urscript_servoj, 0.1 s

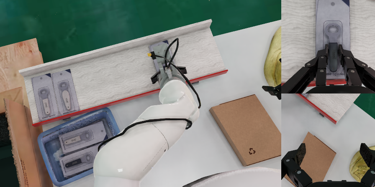R joints -53 12 90 73 -70 -79 43, 432 -379 295, 41 34 -85, 63 -77 0, 97. L joints 80 -110 -80 -38 122 55 -162, 590 -122 119, 51 -14 -85, 0 -99 16, 20. Camera 226 73 1201, 27 -7 -96, -27 -96 0
servoj([-0.9264, 0.2009, 1.5637, 1.2788, -1.2200, -1.3819, 0.7479]) # right
rq_move(0) # right
servoj([1.4037, -1.9157, -1.3984, -0.6580, 2.1310, 0.9578, -2.8286]) # left
rq_move(203) # left

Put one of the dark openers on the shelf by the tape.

servoj([1.4186, -1.9182, -1.4387, -0.6623, 2.1781, 0.9808, -2.8348]) # left
rq_move(167) # left
